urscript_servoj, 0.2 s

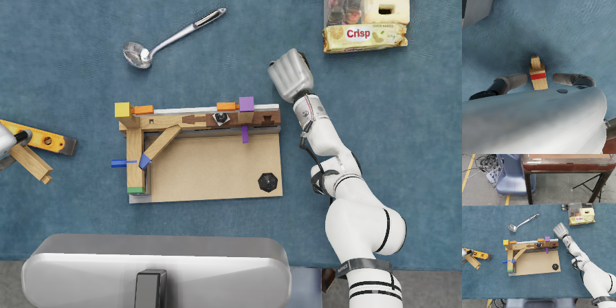R joints 71 -108 -21 -34 -42 37 -22, 574 -182 26, 19 -18 -97, 81 58 5, 38, tips 3 96 121, -9 129 148, -17 78 93, -35 75 87, -51 83 81. L joints -32 -49 3 -70 120 68 -26, 373 366 213, 0 -28 -96, 74 -65 19, 25, tips -2 90 119, 19 114 149, 18 81 75, 34 84 74, 51 87 68. Camera 226 -42 1136, 15 0 -99, 0 -100 0
servoj([1.2353, -1.8886, -0.3598, -0.5849, -0.7329, 0.6468, -0.3886]) # right
rq_move(163) # right
set_thumb([0.003, 0.096, 0.121]) # right
set_index([-0.009, 0.129, 0.148]) # right
set_middle([-0.017, 0.078, 0.093]) # right
set_ring([-0.035, 0.075, 0.087]) # right
set_little([-0.051, 0.083, 0.081]) # right
servoj([-0.5629, -0.8613, 0.0509, -1.2238, 2.0891, 1.1941, -0.4510]) # left
rq_move(193) # left
set_thumb([-0.002, 0.090, 0.119]) # left
set_index([0.019, 0.114, 0.149]) # left
set_middle([0.018, 0.081, 0.075]) # left
set_ring([0.034, 0.084, 0.074]) # left
set_little([0.051, 0.087, 0.068]) # left

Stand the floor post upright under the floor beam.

servoj([1.2146, -1.9398, -0.3749, -0.4914, -0.7701, 0.6177, -0.3404]) # right
rq_move(152) # right
rq_move(255) # left
set_index([0.019, 0.115, 0.149]) # left
set_middle([0.018, 0.080, 0.075]) # left
set_ring([0.034, 0.084, 0.073]) # left
